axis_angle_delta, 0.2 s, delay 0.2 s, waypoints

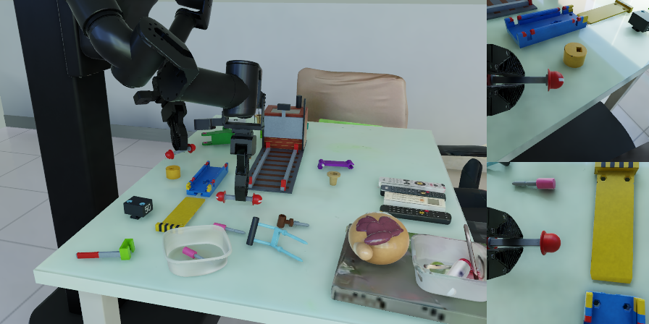R 345 -104 42, 2 -23 -97, -11 97 -23, 11. L 57 178 46, 39 -51 -76, -68 39 -62, 10. Camera 648 -1114 556, -26 89 -37, 96 28 0

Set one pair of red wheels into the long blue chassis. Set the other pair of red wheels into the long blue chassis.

right position: -3.5 2.4 3.3; rotation: 0.95 -0.19 -0.25 0.7; gripper: 0.0
left position: 1.9 -1.2 1.6; rotation: 0.45 0.35 -0.82 10.1; gripper: 0.0
